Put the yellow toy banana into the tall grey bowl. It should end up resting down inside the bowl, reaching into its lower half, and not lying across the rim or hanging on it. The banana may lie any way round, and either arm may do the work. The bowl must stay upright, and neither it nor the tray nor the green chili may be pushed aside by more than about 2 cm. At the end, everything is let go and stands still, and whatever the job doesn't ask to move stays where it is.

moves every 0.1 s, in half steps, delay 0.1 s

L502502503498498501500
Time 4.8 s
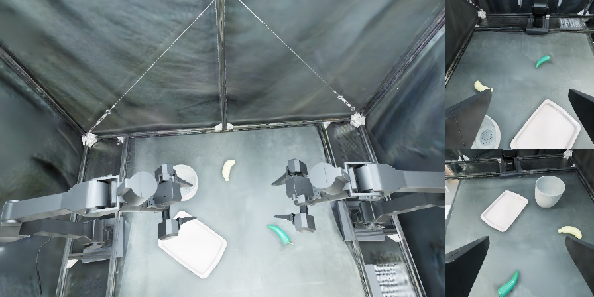C564 R532685300424565499501502600087 L477681298576563515517503401086

L512508514495492503500
L526518526491484509500
L539528539486476512500
L548540552484470516500
L553552563481464518500
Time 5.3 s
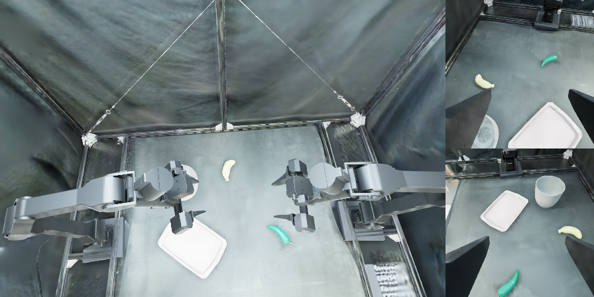C564 R532685300424565499501502600087 L483685304570569519528497404086

L556564573479458519500
L554578582478452520500
L551590587479450519500
L544600591480448521500
L536606590482450520500
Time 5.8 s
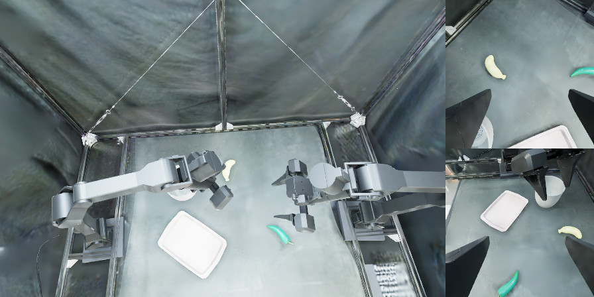C564 R532685300424565499501502600087 L496705324547584528564490424086

L525612588484450519500
L516612582488452518500
L507606573490456517500
L499596562490462514500
L497580548492470510500
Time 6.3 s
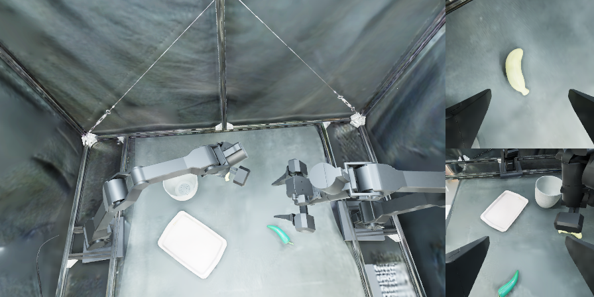C564 R532685300424565499501502600087 L501733344519593531590496457086

L495560535496478508500
L495534521499486506500
L500512507501494502500
hold
hold
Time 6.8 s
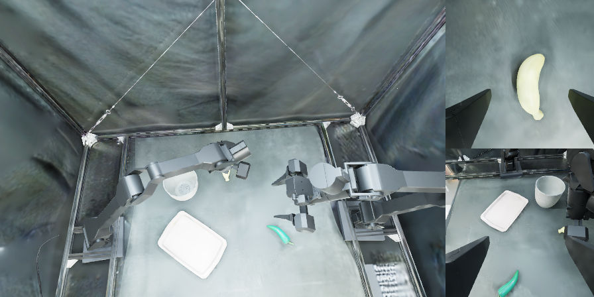C564 R532685300424565499501502600087 L500744350510595531595500470086

hold
hold
L498510501497504500472
L498520501496508501472
L498526501496506501486
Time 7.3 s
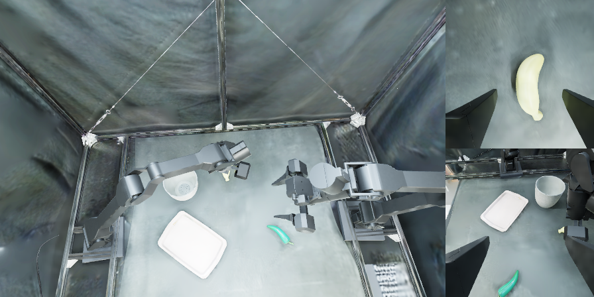C564 R532685300424565499501502600087 L500745350511595530595499469062

L500524503497504500508
L501522502
L501520502
L501516502
L500512503
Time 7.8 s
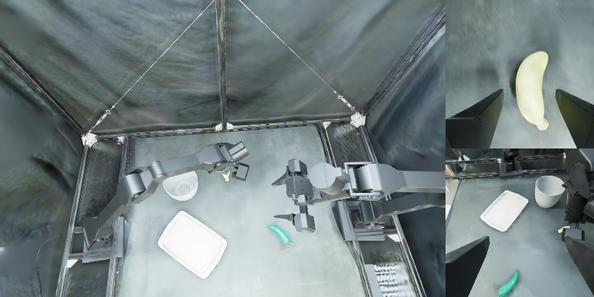C564 R532685300424565499501502600087 L500750351512595528594498467058

L500506500501500502460
L500502500500500500460
L500500500500500500460
L500500500500500500476
L502500499500500500478
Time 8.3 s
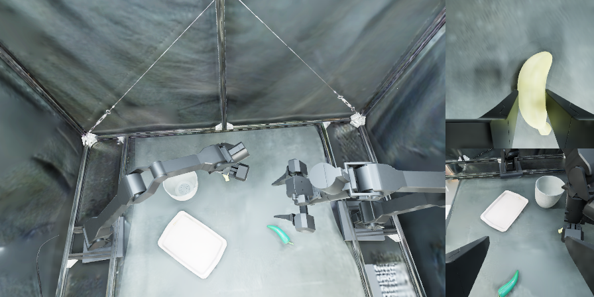C564 R532685300424565499501502600087 L500751351511595528594499467023

L501498502500500500479
L500500500500500500479
L498490501
L497480500
L500472497
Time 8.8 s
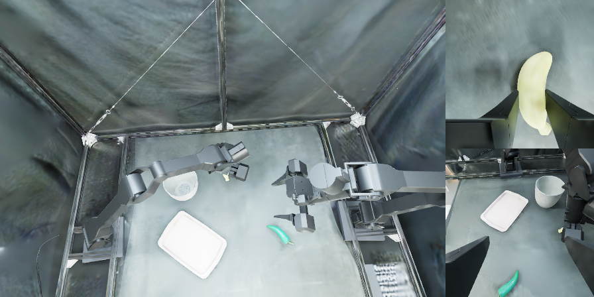C564 R532685300424565499501502600087 L500750351511595528594499467023

L502472499
L500474500
L500474500
L500472500
L500470500
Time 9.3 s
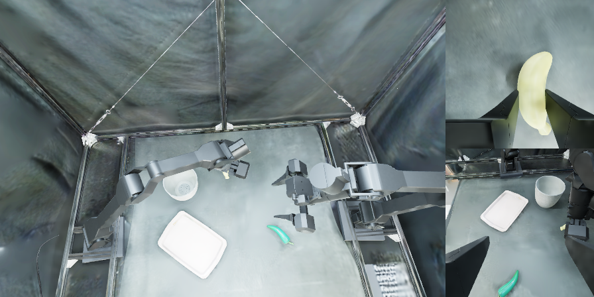C564 R532685300424565499501502600087 L499744351511595528594499467023

L500470500
L500472500
L500472500
L499472498
L500472500
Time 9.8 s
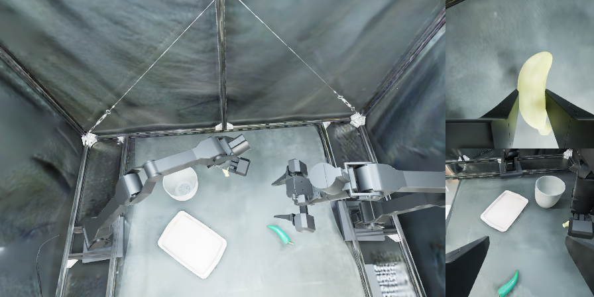C564 R532685300424565499501502600087 L499737351511595528594499467023

L500472500
L499472498
L499476498
L500486500
L500494500
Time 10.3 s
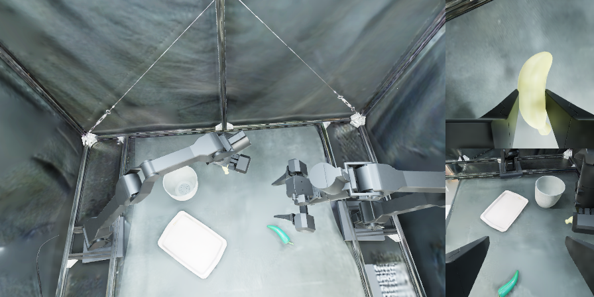C564 R532685300424565499501502600087 L499731351511595528594499467023

hold
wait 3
L491494497497500502490
L461480486491500504490
L423462471484498509490
L391450456478498510490
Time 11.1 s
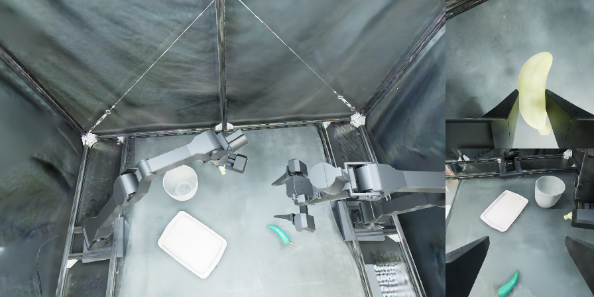C564 R532685300424565499501502600087 L494728349509597524594499467023

L372446443474496511490
L367450435472496512490
L377458432474496508490
L400470441479496508490
L438482460486498505490
